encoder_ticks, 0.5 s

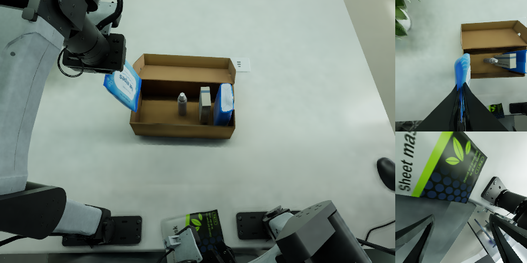R joints 114 100 64 -80 0 81, -81 -53 61, 17 -40 -90, 50 -75 42, 97. L joints -12 93 109 -88 -3 -7, 323 169 277, 33 -2 -94, -9 -100 -1, 7. Camera -1 14 699, 38 -6 -92, -3 -100 5
3348,3184,2777,1142,2044,2974,97,1909,3101,3293,1050,2011,1972,7

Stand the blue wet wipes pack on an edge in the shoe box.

3500,3326,2862,1066,2211,2961,98,1910,3101,3288,1050,2016,1974,0
